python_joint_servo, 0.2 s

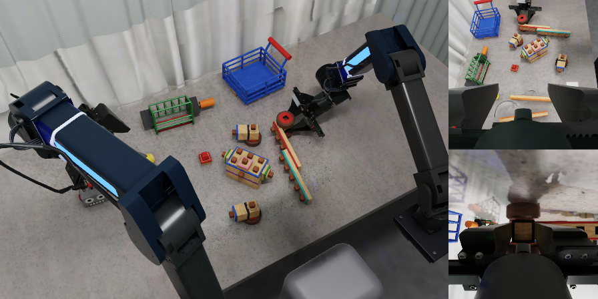R joints -13 151 91 -29 -58 -96, 448 -207 35, 19 83 -52, -98 17 -9, 31. L joints 20 105 103 -90 45 -67, 356 248 366, 18 -67 -72, -98 -5 -20, 65. Camera -169 354 1037, 51 -29 -81, -51 -86 -1
right.servo_j([-0.223, 2.631, 1.595, -0.506, -1.017, -1.673])
right.gripper.move(0.031)
left.servo_j([0.353, 1.830, 1.805, -1.573, 0.790, -1.178])
left.gripper.move(0.065)

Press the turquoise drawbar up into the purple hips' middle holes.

right.servo_j([-0.216, 2.569, 1.592, -0.563, -0.992, -1.659])
right.gripper.move(0.000)
left.servo_j([0.272, 1.850, 1.799, -1.512, 0.666, -1.314])
left.gripper.move(0.064)
